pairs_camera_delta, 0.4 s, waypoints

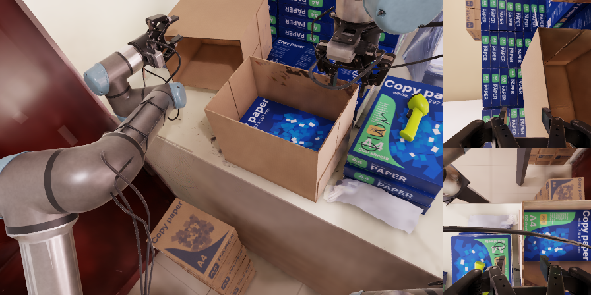R 263 -125 635, 21 57 80, -80 -36 47, 57. L -137 -369 938, 63 -64 45, 11 64 76, 58. Camera 846, -22 -56 -80

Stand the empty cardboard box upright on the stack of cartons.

R: position x=+0 y=+0 z=+0 rotation rx=+0.1 ry=+0.0 rz=+0.0 grip=-1 | L: position x=+28 y=+31 z=+42 rotation rx=+4.1 ry=+2.8 rz=-6.1 grip=-1
